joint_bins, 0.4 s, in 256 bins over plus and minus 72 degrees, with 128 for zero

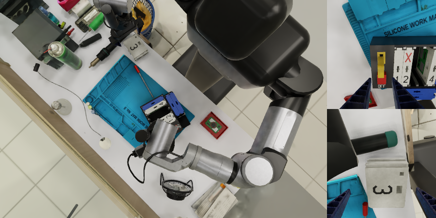R joints 109 -101 -80 -136 -84 45 46, 170 -377 87, 0 0 -100, -98 19 0, 102. L joints -96 42 -73 -87 94 89 38, 383 53 169, 0 0 -100, -28 -96 0, 34. Camera 352 21 1051, -6 -5 -100, -69 72 0

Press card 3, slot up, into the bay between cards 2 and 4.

132 122 133 129 140 122 137 255 128 128 128 128 128 128 128 84
